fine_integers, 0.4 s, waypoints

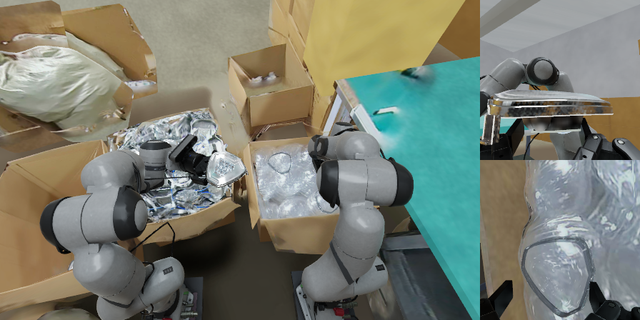R 413 -429 428, -42 4 -91, 90 -9 -42, 88. L 322 44 815, -54 -77 35, -82 58 0, 67. Camera -107 -7 1551, 54 0 -84, -5 -100 -3
41251,-42883,42818,-20708,-18683,4136,8751,32207,4378,81479,5807,-11164,8318,6733

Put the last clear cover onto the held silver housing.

41555,-44376,39360,-20029,-19481,4347,8796,32180,4386,81458,5802,-11168,8303,2734
